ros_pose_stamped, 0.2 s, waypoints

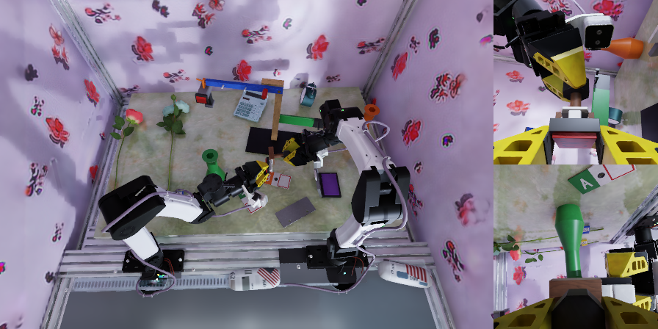R 279 -147 207, -3 80 -59, -100 1 6, 30. L 232 -73 199, 48 -87 8, -6 -12 -99, 29. Camera -188 -22 942, 51 1 -86, -2 -100 -2
right_pose: {position: {x: 0.2793, y: -0.1469, z: 0.2065}, orientation: {x: -0.618, y: 0.644, z: 0.337, w: 0.300}}
right_gripper: {position: 0.0297}
left_pose: {position: {x: 0.2324, y: -0.0728, z: 0.1988}, orientation: {x: -0.206, y: 0.648, z: -0.720, w: 0.143}}
left_gripper: {position: 0.0292}

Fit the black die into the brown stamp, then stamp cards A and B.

right_pose: {position: {x: 0.2793, y: -0.1467, z: 0.2068}, orientation: {x: -0.617, y: 0.644, z: 0.337, w: 0.300}}
right_gripper: {position: 0.0184}
left_pose: {position: {x: 0.2441, y: -0.0741, z: 0.1989}, orientation: {x: -0.214, y: 0.648, z: -0.716, w: 0.148}}
left_gripper: {position: 0.0181}
